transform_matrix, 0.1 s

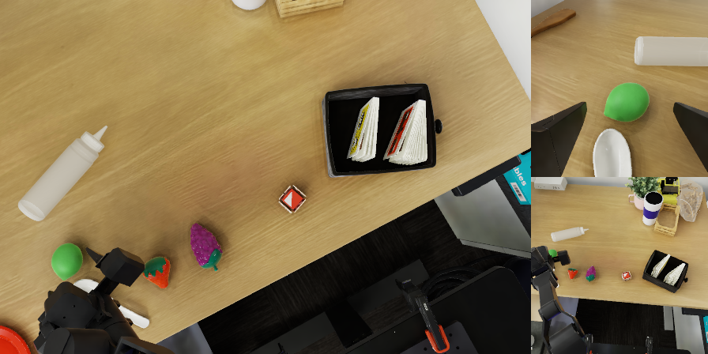R 531 359 56, 76 29 -57, 36 -93 0, 86. Camera 484 36 858, 5 -2 -100, -48 -88 0
matrix: 0.536 0.360 0.763 0.531 0.206 -0.933 0.295 0.359 0.818 -0.001 -0.575 0.056; gripper: 0.086

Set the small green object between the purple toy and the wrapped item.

matrix: 0.537 0.356 0.764 0.550 0.206 -0.934 0.291 0.366 0.818 0.001 -0.575 0.035
